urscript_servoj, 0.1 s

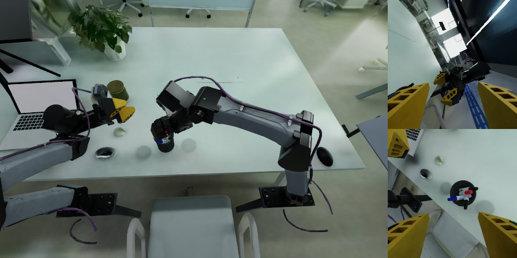R joints 64 120 118 -55 -3 33, 224 78 204, 19 50 -84, 56 -76 -33, 79. L joints -11 71 25 62 59 -80, 267 203 285, 32 -94 14, -42 -1 91, 80. Camera -84 6 728, 50 -4 -86, -4 -100 3
servoj([1.1139, 2.0999, 2.0597, -0.9650, -0.0517, 0.5817]) # right
rq_move(38) # right
servoj([-0.1937, 1.2443, 0.4359, 1.0867, 1.0361, -1.3988]) # left
rq_move(36) # left

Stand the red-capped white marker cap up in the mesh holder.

servoj([1.1213, 2.0414, 2.0753, -1.0043, -0.0262, 0.5837]) # right
rq_move(36) # right
rq_move(34) # left
